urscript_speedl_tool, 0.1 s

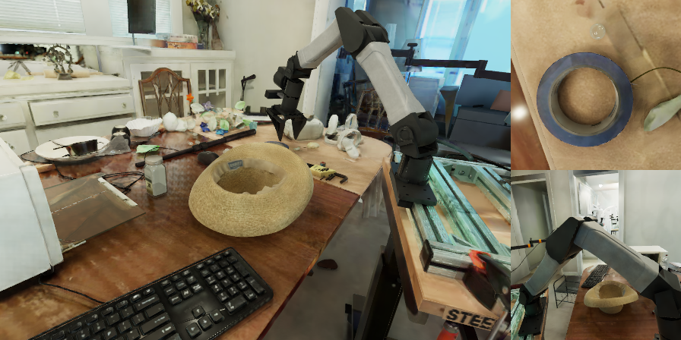R 137 304 979, -14 97 20, 86 2 51, 67. Camera 389, 2 41 91, 100 -5 0

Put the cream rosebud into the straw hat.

speedl(in_tool([-0.009, 0.100, 0.028, -0.12, 0.18, 0.41]), a=5)
rq_move(6)
